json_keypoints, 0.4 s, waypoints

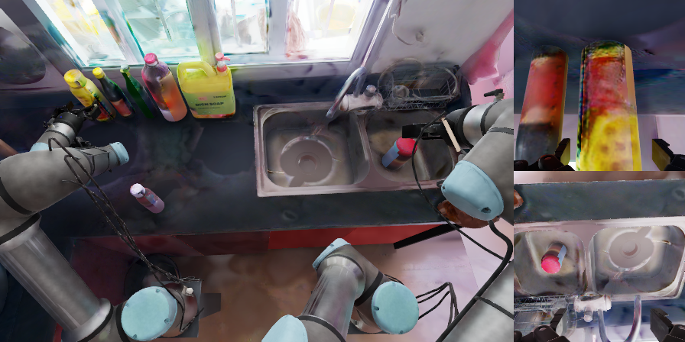R 373 -360 412, 46 2 -89, 1 100 3, 87. L 692 656 147, 93 2 -36, -2 100 -1, 87. Camera 38 22 987, 40 1 -92, -2 -100 -2
{"right": {"points": [318.0, -362.7, 519.1, 372.3, -413.9, 410.9, 373.2, -306.6, 413.8]}, "left": {"points": [580.4, 653.6, 189.9, 691.2, 709.4, 146.5, 693.6, 602.4, 147.1]}}

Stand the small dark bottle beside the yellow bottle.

{"left": {"points": [560.9, 653.2, 195.4, 671.6, 709.1, 151.8, 673.9, 601.5, 152.6]}}
